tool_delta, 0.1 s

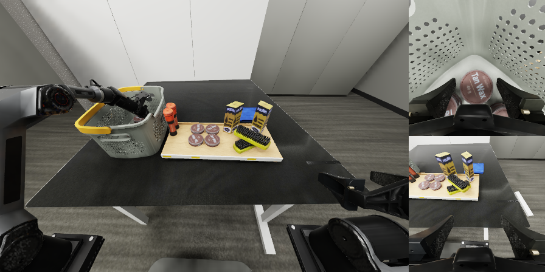R 309 237 124, -1 63 78, 100 -1 2, 106. L -297 396 577, 41 80 43, 74 -2 -67, 92. Camera 439, -1 68 73, 100 1 0

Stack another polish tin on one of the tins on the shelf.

R500500500500500500500 L500500500500500500497
